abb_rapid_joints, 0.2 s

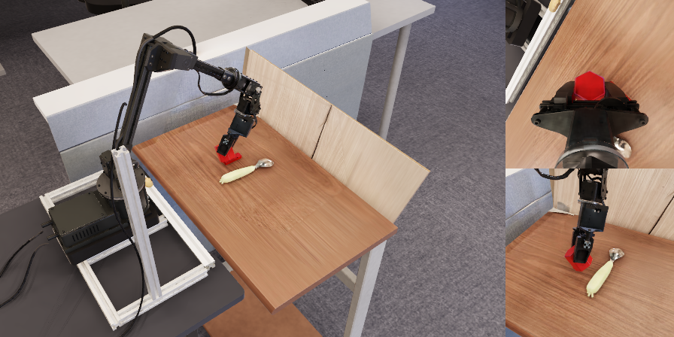R joints 6 27 12 1 82 56, 267 26 56, -53 -6 -85, 65 62 -44, 37. Camera -177 -763 798, 41 62 -67, 83 -56 -1
MoveAbsJ [6.3,27.2,11.6,0.7,82.3,55.6], vmax, fine, tool0;
g_MoveTo 36.5;

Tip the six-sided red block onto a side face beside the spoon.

MoveAbsJ [8.2,24.0,15.4,-15.1,76.8,77.1], vmax, fine, tool0;
g_MoveTo 0.0;
